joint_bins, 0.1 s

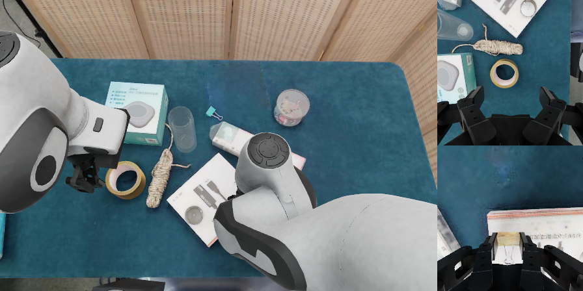R joints 5 2 23 -157 -2 159 118, 349 -63 71, 0 0 -100, -72 69 0, 29. L joints -1 -39 1 -155 0 115 45, 330 245 291, -1 0 -100, -100 3 1, 77. Camera 177 11 835, 36 2 -93, 10 -100 2

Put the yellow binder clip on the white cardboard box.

127 131 127 128 123 130 131 1 127 144 132 126 129 147 139 190
